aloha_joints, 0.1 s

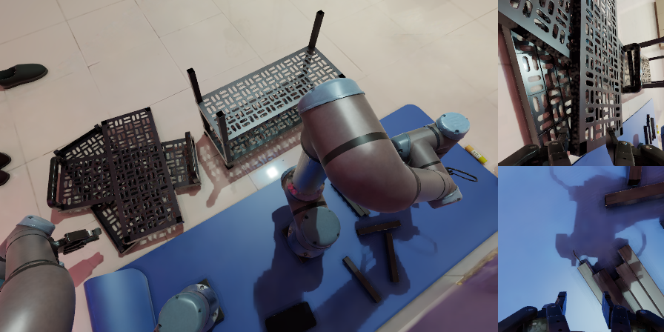R joints -15 -92 130 -136 -97 -75, -8 -669 116, -14 -10 -98, 49 86 -16, 45. L joints 122 -73 112 -96 -135 232, 369 403 123, 3 -81 -59, -9 -59 80, 48. Camera -2 24 1003, 34 -20 -92, -51 -86 0
[2.134, -1.266, 1.959, -1.670, -2.350, 4.047, 0.55, -0.264, -1.608, 2.276, -2.371, -1.688, -1.302, 0.52]

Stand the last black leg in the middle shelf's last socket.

[2.134, -1.266, 1.959, -1.670, -2.350, 4.047, 0.56, -0.413, -1.658, 2.393, -2.344, -1.908, -1.397, 0.52]
